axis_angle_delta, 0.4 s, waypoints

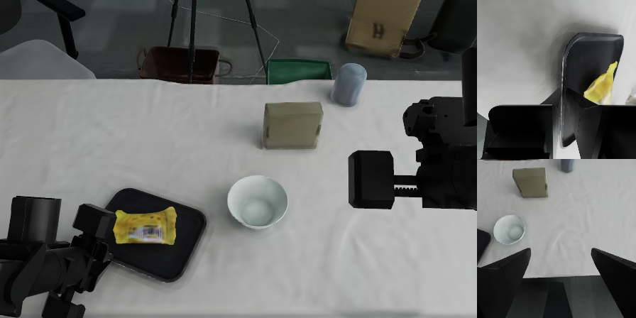R 349 -227 258, 52 4 -85, 7 -100 0, 80. L 301 221 26, 50 -20 -84, 82 -22 53, 5. Camera 74 -39 629, 62 7 -78, 10 -99 0

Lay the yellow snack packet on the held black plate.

right position: 0.0 0.0 0.0; gripper: 8.0
left position: 0.0 0.0 -0.6; rotation: 0.44 0.90 -0.01 2.1; gripper: 0.0
